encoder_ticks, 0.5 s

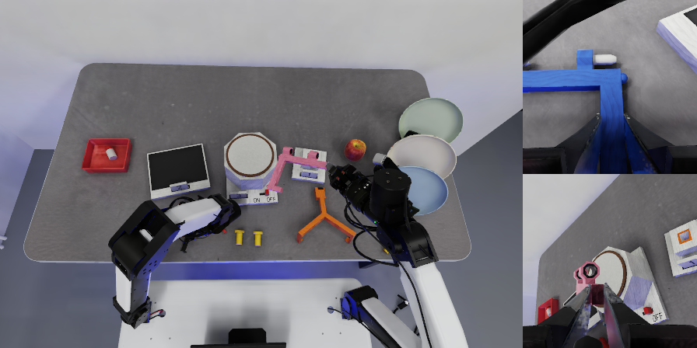R joints 16 55 66 -39 -9 51, 299 -196 310, 79 37 -48, -14 -66 -74, 10. L joints -43 114 62 -63 -41 -129, 251 216 11, 19 71 -68, 97 -25 1, 18. Camera -1 -6 942, 41 -4 -91, -2 -100 3
2232,2671,2795,1609,1949,2631,10,1557,3350,2752,1326,1576,577,18

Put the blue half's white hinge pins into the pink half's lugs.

2232,2671,2795,1609,1949,2631,0,1557,3294,2790,1228,1580,570,0
